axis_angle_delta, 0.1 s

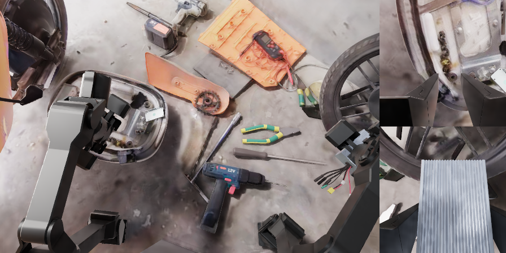R 215 -436 183, 37 -40 -84, -74 -67 0, 60. L 244 234 191, 19 14 -97, 87 -48 10, 24. Camera 32 1 853, 34 1 -94, 2 -100 -1

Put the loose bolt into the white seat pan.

right position: 0.0 0.0 0.0; rotation: 0.35 0.52 -0.78 0.1; gripper: 1.9
left position: -4.6 4.2 4.1; rotation: 0.81 -0.32 -0.49 13.4; gripper: 2.4
